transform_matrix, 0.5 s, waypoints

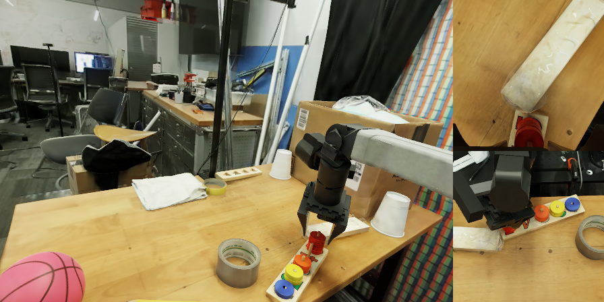R 429 -54 57, 18 -30 -94, -85 -53 0, 51. Camera 139 409 409, 80 -51 -32, -51 -85 10
matrix: 0.497 -0.849 0.182 0.429 -0.794 -0.529 -0.299 -0.054 0.350 0.004 -0.937 0.057; gripper: 0.051

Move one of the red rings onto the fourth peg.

matrix: 0.524 -0.832 0.182 0.427 -0.776 -0.555 -0.300 -0.054 0.350 0.016 -0.936 0.061; gripper: 0.022
